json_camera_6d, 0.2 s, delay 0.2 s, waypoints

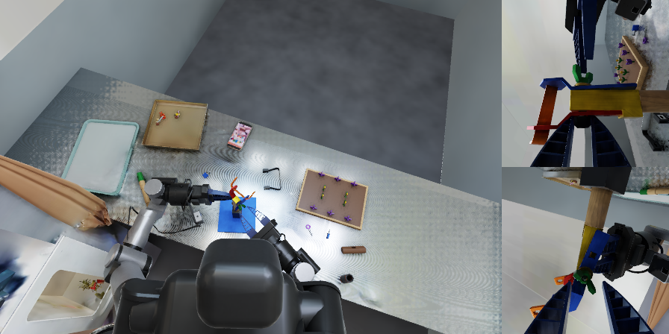R -19 168 1023, -65 -69 33, -74 66 -10, 34. L -78 110 1050, 100 4 -1, -1 44 90, 18. Camera 1193, 2 -43 -90
{"right": {"position": [-0.019, 0.168, 1.023], "rotation": [0.153, 0.308, 0.939, -0.745, 0.660, -0.095], "gripper": 0.034}, "left": {"position": [-0.078, 0.110, 1.050], "rotation": [-0.039, 0.897, -0.440, -0.010, 0.440, 0.898], "gripper": 0.018}}

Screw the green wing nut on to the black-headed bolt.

{"right": {"position": [-0.017, 0.168, 1.024], "rotation": [0.570, -0.147, 0.809, -0.509, 0.709, 0.487], "gripper": 0.034}, "left": {"position": [-0.078, 0.110, 1.050], "rotation": [-0.038, 0.898, -0.439, -0.010, 0.439, 0.898], "gripper": 0.000}}
